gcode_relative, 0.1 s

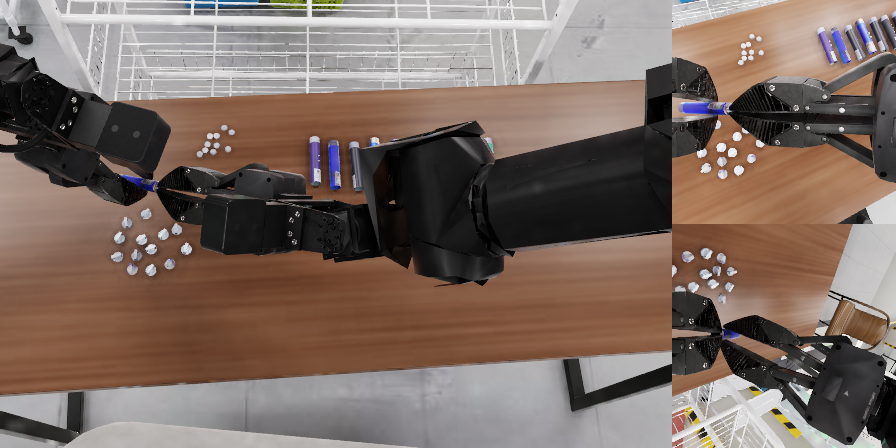R 464 117 140, 39 78 -49, 88 -16 45, 2. L 479 149 127, 4 -30 -95, -92 36 -15, 13. Camera 145 -10 901, 34 -6 -94, -6 -100 5

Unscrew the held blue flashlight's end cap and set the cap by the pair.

T1 G91 G1 X-0.5 Y-1.3 Z0.7 A-0.6 B-1.1 C0.7 S0.0
T2 G91 G1 X0.3 Y0.7 Z-0.3 A0.0 B0.0 C0.0 S0.0
